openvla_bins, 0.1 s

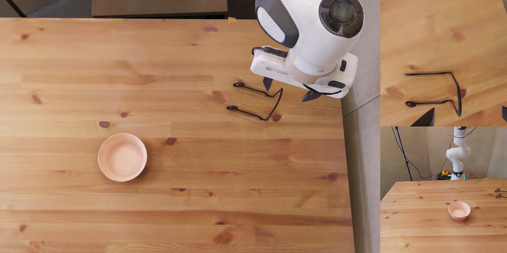R 232 -84 829, 2 23 97, 95 31 -9, 84. Camera 954, -1 -23 -97

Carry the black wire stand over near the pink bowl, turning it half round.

128 128 132 128 128 128 255
